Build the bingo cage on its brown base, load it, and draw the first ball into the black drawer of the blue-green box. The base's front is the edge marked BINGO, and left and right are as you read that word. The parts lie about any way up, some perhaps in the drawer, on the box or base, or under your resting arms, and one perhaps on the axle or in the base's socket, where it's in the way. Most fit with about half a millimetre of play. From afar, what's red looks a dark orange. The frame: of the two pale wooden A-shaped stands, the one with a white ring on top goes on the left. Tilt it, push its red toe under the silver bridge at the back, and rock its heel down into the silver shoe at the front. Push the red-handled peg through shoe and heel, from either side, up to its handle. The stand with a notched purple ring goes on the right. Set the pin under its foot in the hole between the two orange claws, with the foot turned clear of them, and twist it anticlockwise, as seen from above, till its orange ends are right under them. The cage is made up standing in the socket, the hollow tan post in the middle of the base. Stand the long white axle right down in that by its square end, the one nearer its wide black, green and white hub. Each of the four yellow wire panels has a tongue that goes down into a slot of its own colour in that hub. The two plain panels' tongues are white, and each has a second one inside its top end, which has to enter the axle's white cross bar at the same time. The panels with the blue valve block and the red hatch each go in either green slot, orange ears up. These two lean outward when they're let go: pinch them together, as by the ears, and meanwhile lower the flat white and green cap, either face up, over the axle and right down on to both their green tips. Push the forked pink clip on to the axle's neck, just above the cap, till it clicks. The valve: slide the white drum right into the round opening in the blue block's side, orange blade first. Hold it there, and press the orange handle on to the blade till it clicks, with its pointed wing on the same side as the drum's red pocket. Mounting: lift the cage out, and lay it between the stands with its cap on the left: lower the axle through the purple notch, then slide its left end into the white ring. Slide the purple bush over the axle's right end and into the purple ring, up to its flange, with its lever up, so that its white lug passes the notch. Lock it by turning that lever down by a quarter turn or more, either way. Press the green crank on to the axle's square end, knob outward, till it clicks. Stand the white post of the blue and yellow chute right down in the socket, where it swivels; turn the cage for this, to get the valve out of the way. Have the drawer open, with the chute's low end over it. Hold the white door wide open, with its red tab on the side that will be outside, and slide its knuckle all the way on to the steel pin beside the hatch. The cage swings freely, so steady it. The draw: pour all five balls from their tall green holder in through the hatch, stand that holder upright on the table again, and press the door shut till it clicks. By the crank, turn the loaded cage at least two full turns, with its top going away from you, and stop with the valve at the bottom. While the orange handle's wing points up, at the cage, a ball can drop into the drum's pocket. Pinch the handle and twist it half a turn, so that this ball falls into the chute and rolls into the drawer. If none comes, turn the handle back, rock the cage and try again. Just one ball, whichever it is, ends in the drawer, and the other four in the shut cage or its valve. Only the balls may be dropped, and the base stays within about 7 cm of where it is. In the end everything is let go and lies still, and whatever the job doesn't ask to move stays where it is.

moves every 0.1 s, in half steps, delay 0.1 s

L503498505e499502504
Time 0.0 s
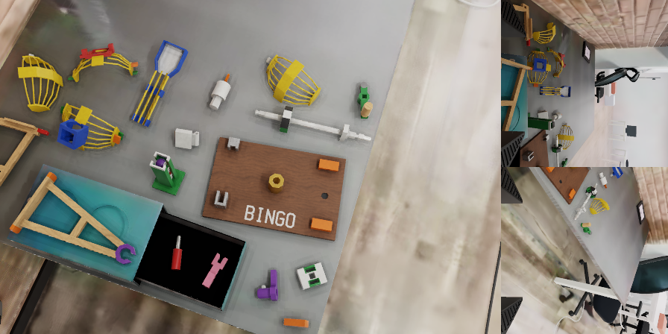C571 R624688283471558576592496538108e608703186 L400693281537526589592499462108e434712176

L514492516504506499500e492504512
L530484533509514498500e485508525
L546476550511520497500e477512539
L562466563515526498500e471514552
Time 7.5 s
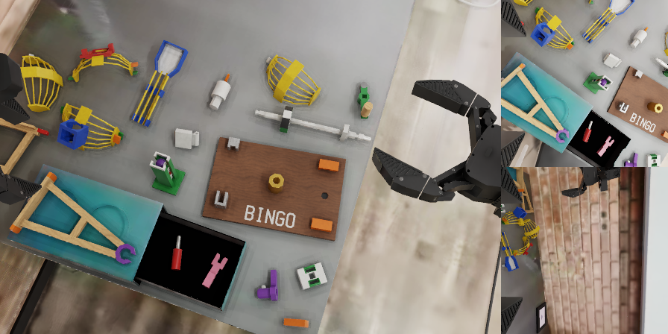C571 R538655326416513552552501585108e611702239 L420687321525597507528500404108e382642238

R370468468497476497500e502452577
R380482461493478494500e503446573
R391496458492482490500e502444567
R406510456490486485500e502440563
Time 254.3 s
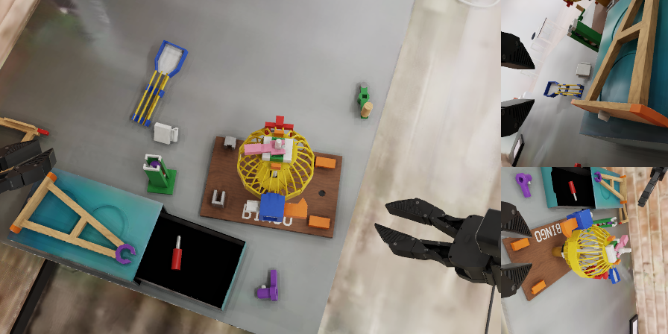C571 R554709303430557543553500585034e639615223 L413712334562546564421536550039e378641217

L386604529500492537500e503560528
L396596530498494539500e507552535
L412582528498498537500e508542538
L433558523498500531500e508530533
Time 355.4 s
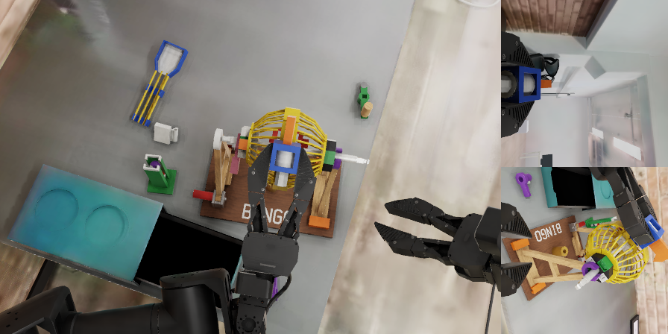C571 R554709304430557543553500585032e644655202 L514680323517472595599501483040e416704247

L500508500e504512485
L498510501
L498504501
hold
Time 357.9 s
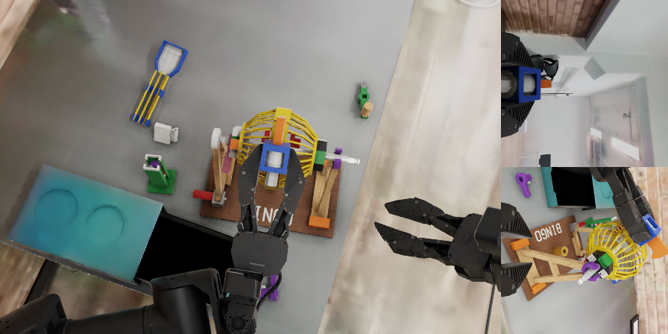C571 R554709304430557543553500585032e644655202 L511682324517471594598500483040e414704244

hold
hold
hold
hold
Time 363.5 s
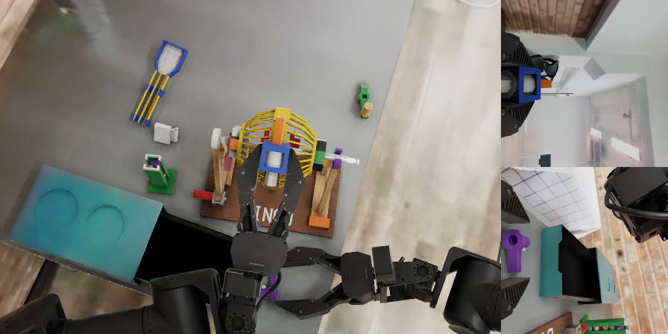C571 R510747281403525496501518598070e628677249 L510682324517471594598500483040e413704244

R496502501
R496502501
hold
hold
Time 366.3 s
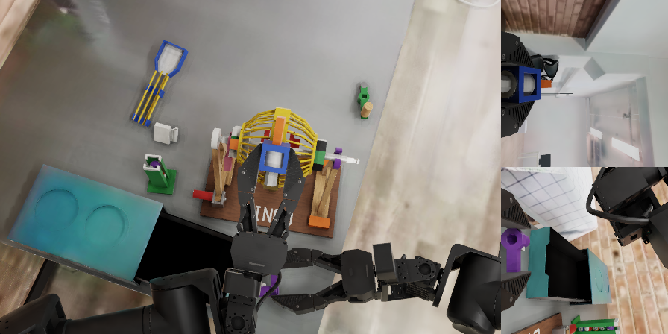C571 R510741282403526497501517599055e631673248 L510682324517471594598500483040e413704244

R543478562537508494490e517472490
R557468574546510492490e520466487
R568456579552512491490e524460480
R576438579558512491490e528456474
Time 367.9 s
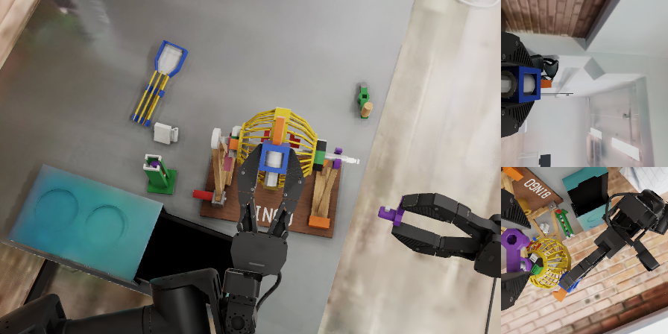C571 R558698302407511535504409541055e645650224 L510682324517471594598500483040e413704244

R505492495e502500494
hold
hold
hold
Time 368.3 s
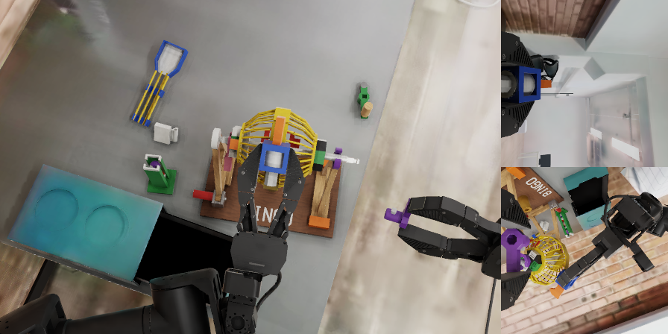C571 R559697301407511535504408539055e645649222 L510682324517471594598500483040e413704244

hold
R500504506502500501490e500502508
R496508524508498500490e496504530
R488510542516496500490e490506558
R483512555525492501490e482506580
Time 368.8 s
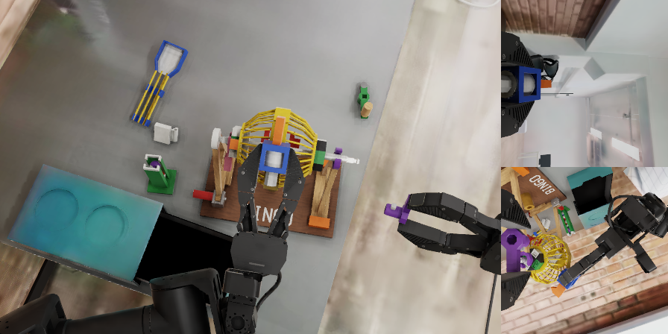C571 R559697304407509534504406534055e644650226 L510682324517471594598500483040e413704244

R479510561529488500490e474502596
R474502563532484498490e466496601
R473494555532482496490e460490595
R475490545530480496490e459486582
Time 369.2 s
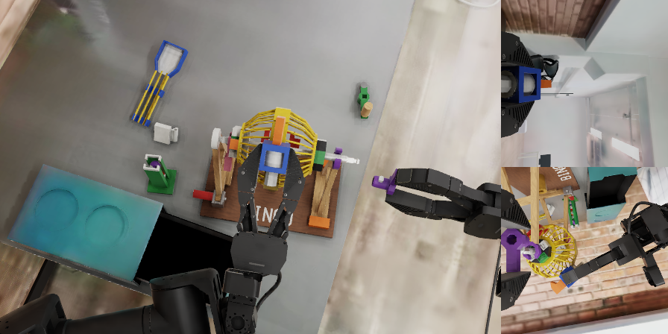C571 R555698316404502527502401514055e639650244 L510682324517471594598500483040e413704244

R481488532524482496490e464486565
R488490522513490497490e477490539
R493498509504496499490e489496516
hold
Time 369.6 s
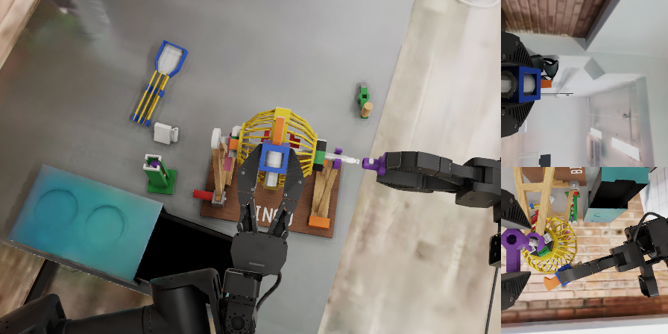C571 R552696321401500517500400500055e633648255 L510682324517471594598500483040e413704244

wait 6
R498500501
hold
R496500501
hold
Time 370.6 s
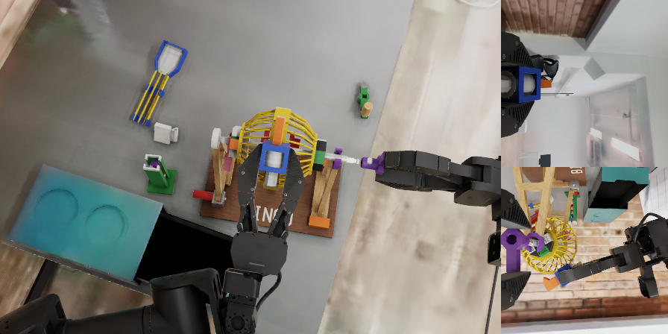C571 R551696321401500517500400500055e632648256 L510682324517471594598500483040e413704244

R496498501
R494498500
R494498500
R494498500
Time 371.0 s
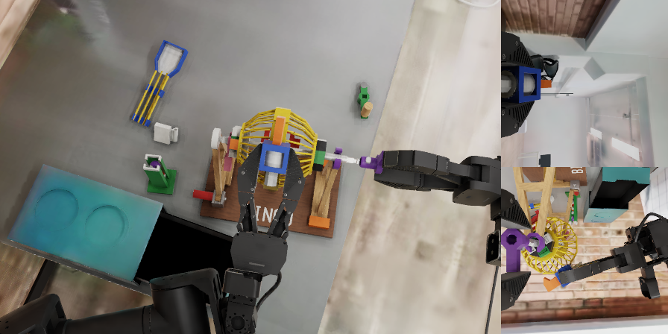C571 R550697322401500517500400500055e632648256 L510682324517471594598500483040e413704244

R494498500
R494498500
R494500500
R494500500
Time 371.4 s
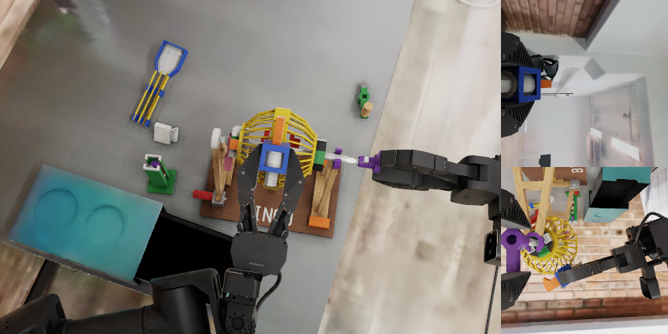C571 R550696322401500517500400500055e632648256 L510682324517471594598500483040e413704244

R496498501
hold
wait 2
R494498500
R492500500
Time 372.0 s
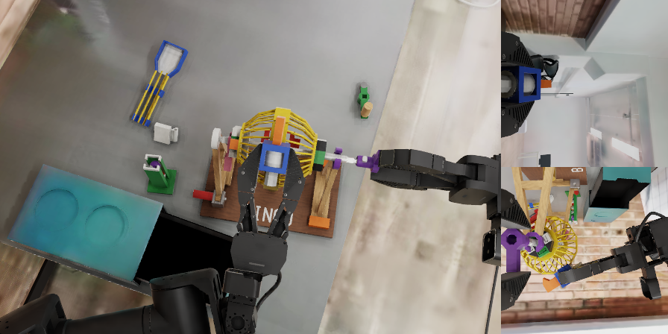C571 R549696322401500517500400500055e632648257 L510682324517471594598500483040e413704244

R492500500
R492500500
R492500500
R494500500
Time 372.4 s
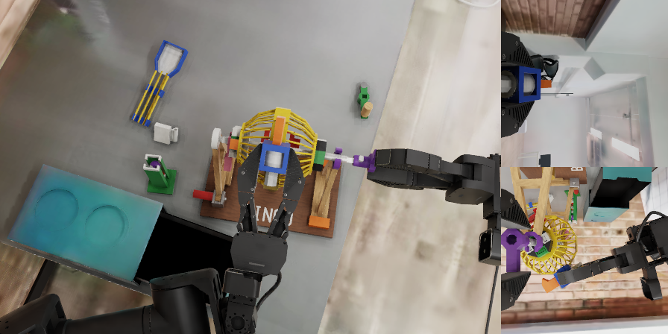C571 R548696322401500517500400500055e632648257 L510682324517471594598500483040e413704244

R496500501
R494500500
R494500500
R494500500
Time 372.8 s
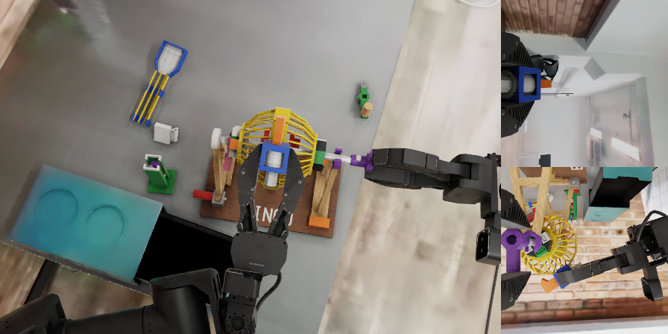C571 R546696322401500517500400500055e632648257 L510682324517471594598500483040e413704244

R494500500
R494500500
R494500500
R494500500
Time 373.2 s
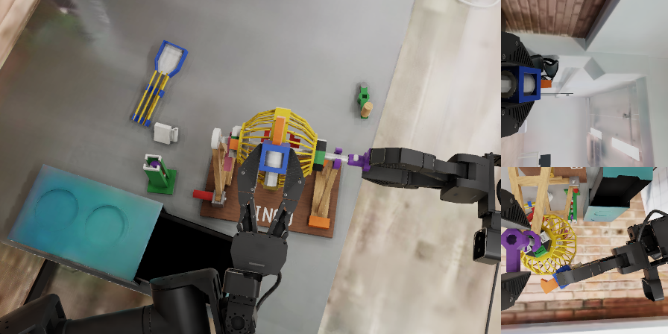C571 R545696323401500517500400500055e631648257 L510682324517471594598500483040e413704244

R496500501
R496500501
R496500501
hold
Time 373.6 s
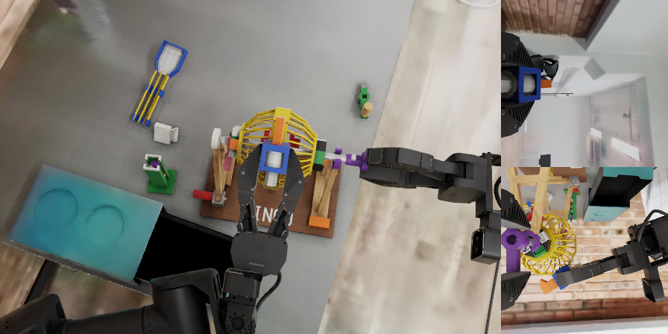C571 R545696323401500517500400500055e631648258 L510682324517471594598500483040e413704244

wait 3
R496500499
R496500501
R496500501
R496500501
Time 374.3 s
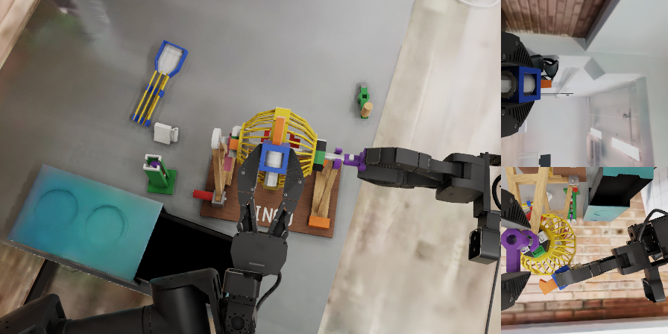C571 R544696323401500517500400500055e631648258 L510682324517471594598500483040e413704244

R496500501
R496500501
R496500501
R494500500
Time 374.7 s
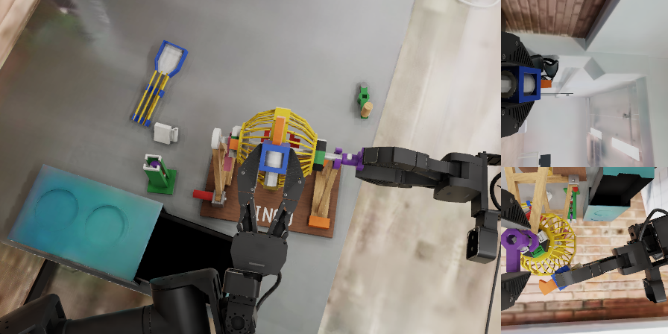C571 R543696323401500517500400500055e631648258 L510682324517471594598500483040e413704244

R494500500
R496500501
R496500501
R496500501
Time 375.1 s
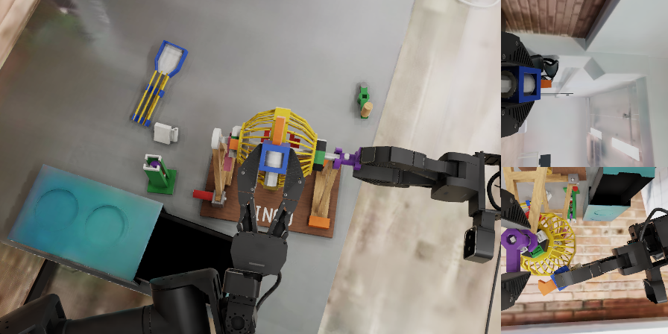C571 R542696323401500517500400500055e630648259 L510682324517471594598500483040e413704244

hold
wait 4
R498500501
R496500501
R496500501
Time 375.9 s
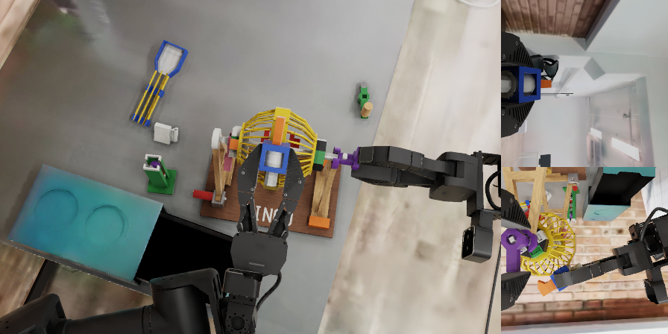C571 R541696323401500517500400500055e630648259 L510682324517471594598500483040e413704244

R496500501
R496500501
R495500503
R495500503
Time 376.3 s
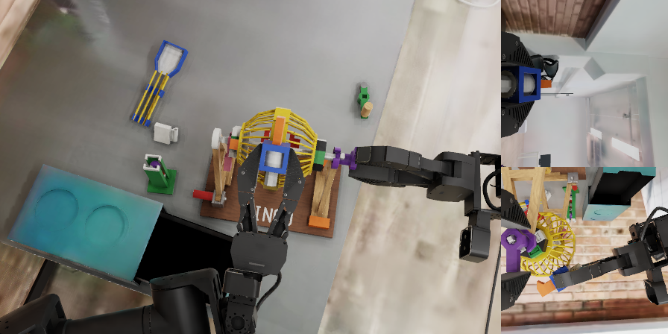C571 R540697323401500517500400500055e630648259 L510682324517471594598500483040e413704244

hold
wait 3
R498500501
R496500501
R494500500
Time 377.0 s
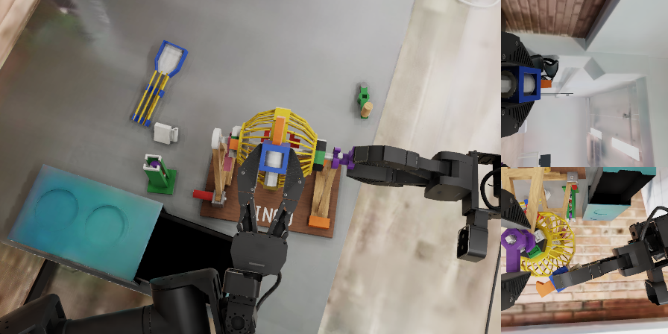C571 R539697323401500517500400500055e630648259 L510682324517471594598500483040e413704244

R493500502
R493500502
R496500501
R498500501
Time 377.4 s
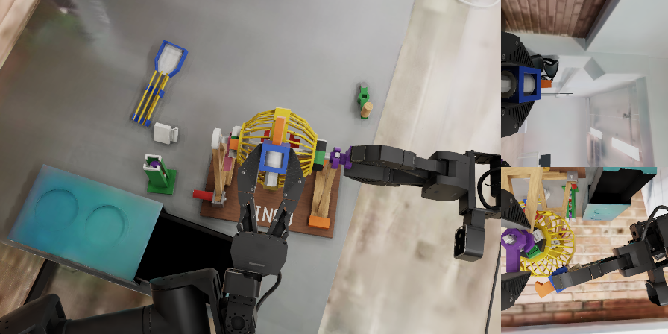C571 R538697324401500517500400500055e630648260 L510682324517471594598500483040e413704244

R496500501
R495500503
R493500502
R493500502
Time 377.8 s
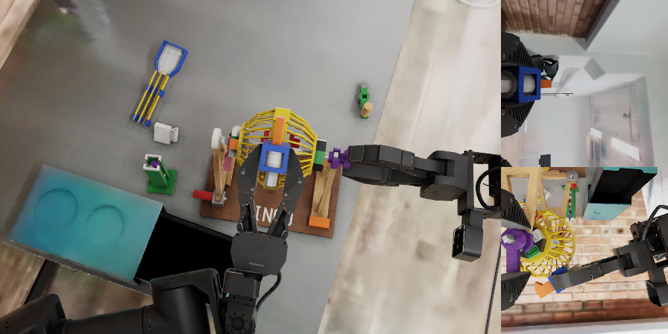C571 R538697324401500517500400500055e629648260 L510682324517471594598500483040e413704244

R493500502
R493500502
R493500502
R496500501
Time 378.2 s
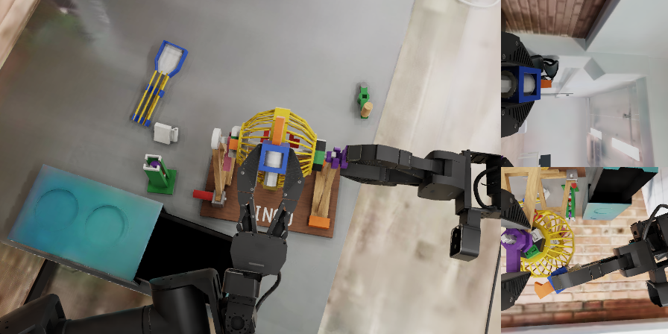C571 R537697324401500517500400500055e629648260 L510682324517471594599500483040e413704244

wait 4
R498500501
R496500501
R495500503
R493500502
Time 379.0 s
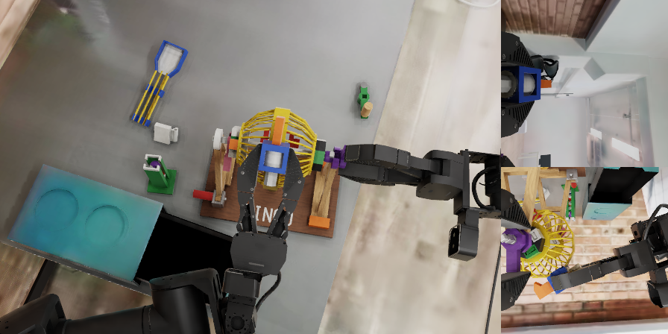C571 R536697324401500517500400500055e629648260 L510682324517471594599500483040e413704244

R496498501
hold
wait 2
R498500499518500497490
R497502497533500494490
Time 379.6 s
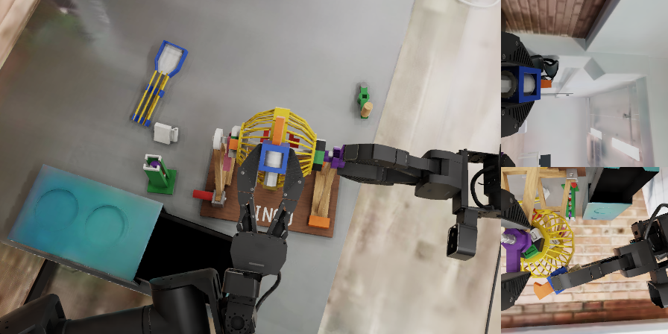C571 R535697324401500517499400498055e629648260 L510682324517471594599500483040e413704244

R497502495537500494490
R497502495537500494490
R499502496539500494490
R500502494539500494490
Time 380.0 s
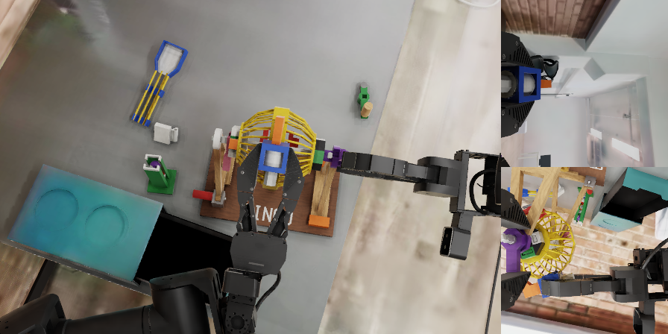C571 R535697324401501517495403475055e631649257 L510682324516471594599500483040e413704244

R499502496536500495490
R499502496536500495490
R499504496537500494490
R499504496537500494490
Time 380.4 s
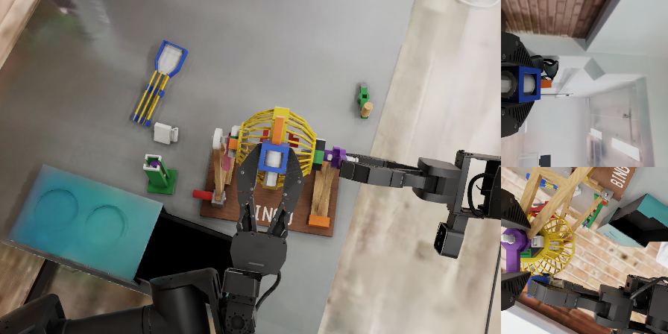C571 R535698323401500517490417445055e634650254 L510682324516471594599500483040e413704244

R499504496536500495490
R499504496536500495490
R499504496537500494490
R499504496537500494490
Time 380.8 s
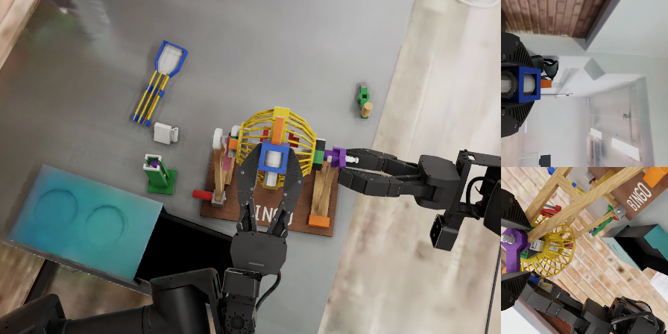C571 R535699322402500517487436424055e635651252 L510682324517471594599500483040e413704244

R499504496535500495490
R499504496535498495490
R499504498537498494490
R499506498537498494490
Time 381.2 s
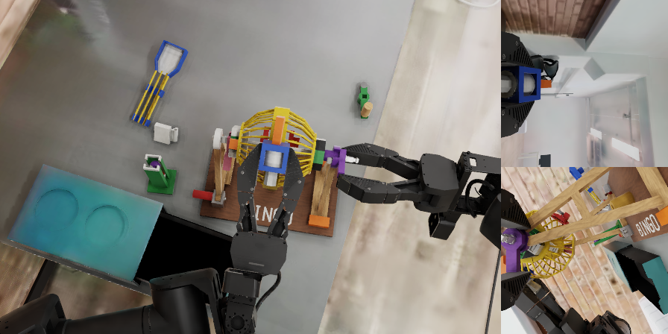C571 R535700322402500517484459410055e635653251 L510682324517471594599500483040e413704244

R499506498537500494490
R499506498535500495490
R499504498521498498490
R499504498519498497490
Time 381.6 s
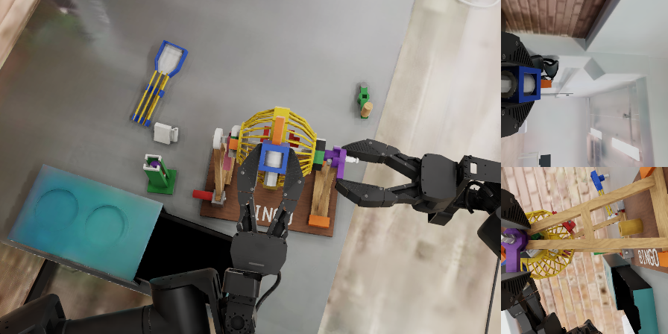C571 R535701323402500518483484403055e634655252 L510682324517471594599500483040e413704244

R499504498528498495490
R499504498524498496490
R499504498524498496490
R498504499529498493490
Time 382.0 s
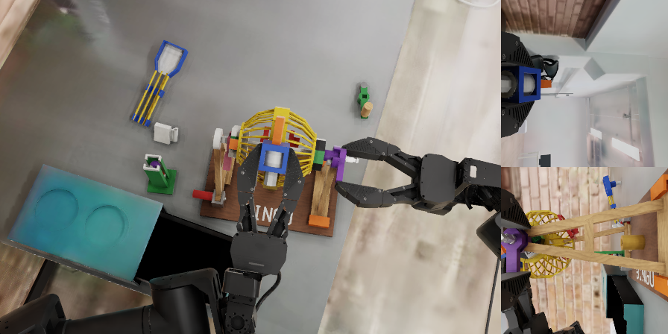C571 R535702323402499517483501402055e633657253 L510682324517471594599500483040e413704244

R499504498522498496490
R499502498522498496490
R498504499528498495490
R498504499524498496490
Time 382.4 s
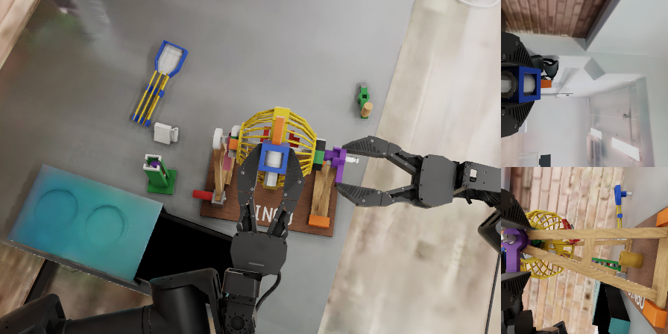C571 R535703323402500517483517403055e632658254 L510682324517471594599500483040e413704244

R498504499524498496490
R498504499529500493490
R498504499522500496490
R499502498509498498490
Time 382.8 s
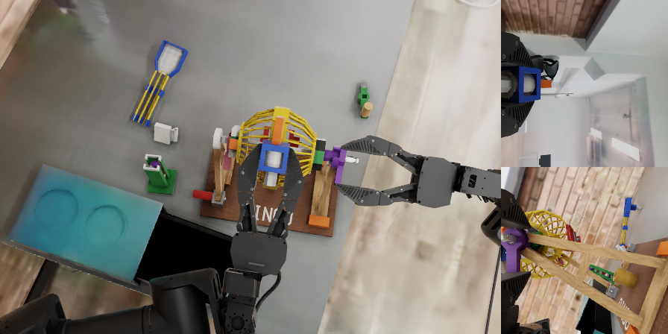C571 R535703324402500517484538409055e631660256 L510682324517471594599500483040e413704244

R497502495
R497500495
R497500495
R497502495
R497502495
R497502495
R497500495
R497500495
R499502496
R499502496
R497502495
R497500497
R499500498
R500500500
R498500499500498500516
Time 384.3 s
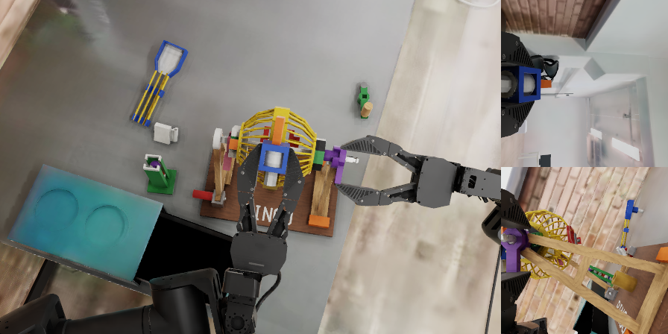C571 R535703324401500517484541410055e630660256 L510682324517471594599500483040e413704244

R499500498500498500516
R499500498500500500513
R502504501501500498506
R504506501
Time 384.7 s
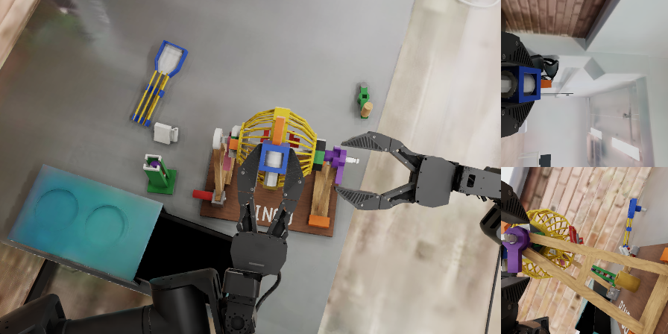C571 R535703324401499516485541410069e630660256 L510682324517471594598500483040e413704244

R506506502
R504504501
R502504501
R502504501
R502504501
R502504501
R502504501
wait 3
R532500496e508500488
R591500487e521500468
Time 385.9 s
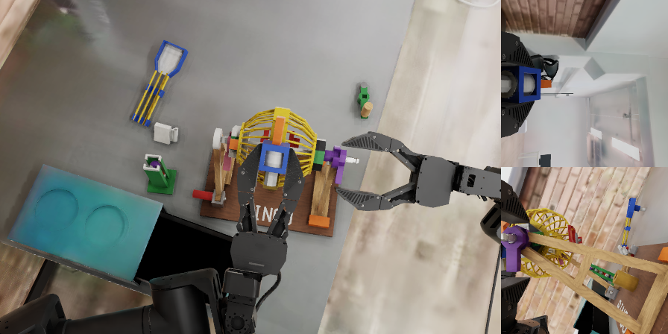C571 R536703323401500515486541410069e630660256 L510682324517471594598500483040e413704244

R608502486e525500463
R560506494e514500479
R513504497
hold
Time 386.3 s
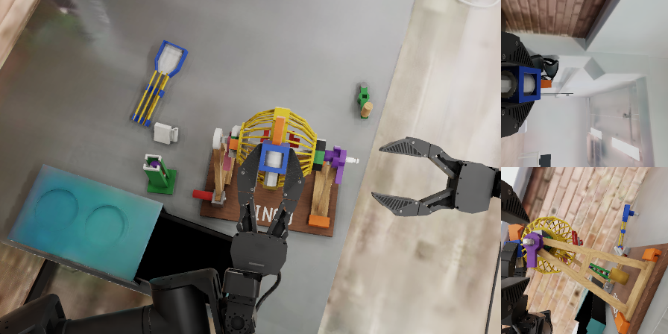C571 R550703321401500516485541410070e634660251 L510682324517471594598500483040e413704244

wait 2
R498498508499504502500e500500500
R499494535495512503500e496500505
R497490570490520506500e492500512
R499482603487530509500e486500521
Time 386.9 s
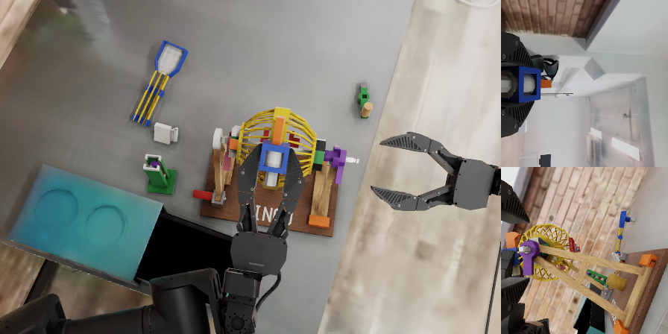C571 R550703327403499522479538410070e633660252 L510682324517471594598500483040e413704244

R505482632485538510500e482498526
R515486651480546511500e479496532
R522494662476552512500e476494535
R530504662472554511500e473492536
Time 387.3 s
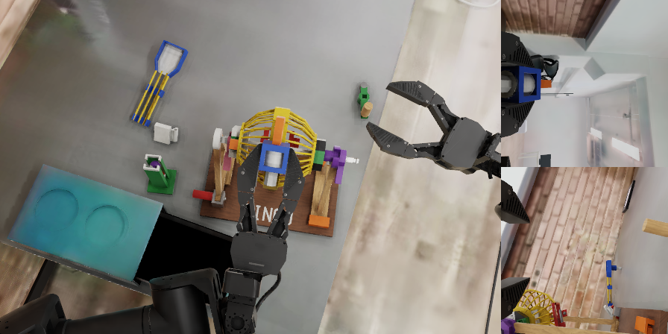C571 R553701356415497552448523417070e630660257 L510682324517471594598500483040e413704244

R538520656468556510500e470490540
R541532644462556508500e468486541
R540548621459554505500e466484540
R536560595458552503500e464482540
